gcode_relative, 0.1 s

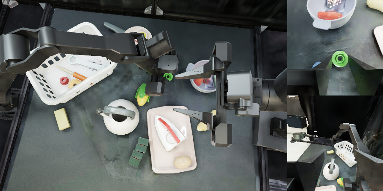R -2 -72 342, -1 98 -22, 99 3 12, 60. L 154 -78 38, 1 -58 -81, -100 6 -6, 29. Camera -115 -6 712, 27 1 -96, 10 -100 2

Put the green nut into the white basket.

T1 G91 G1 X0.0 Y0.0 Z0.0 A0.0 B0.0 C0.0 S60.1
T2 G91 G1 X0.0 Y0.0 Z0.0 A-0.5 B-0.1 C-0.5 S13.1
